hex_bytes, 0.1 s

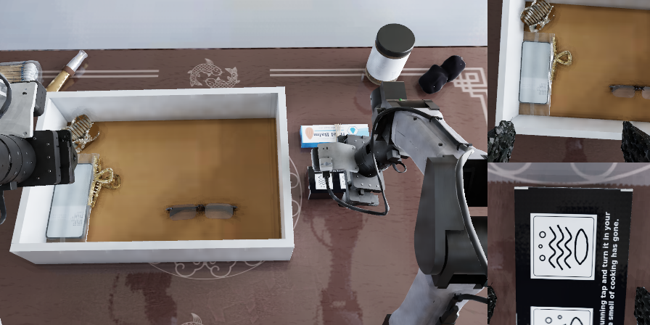R 177 830 342, -34 94 -2, -2 2 100, 93. L -286 551 263, -2 90 43, 100 -1 6, 74. Camera 860, -2 91 42, 100 2 0

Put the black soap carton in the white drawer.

804801802800800800000800800800800800800368
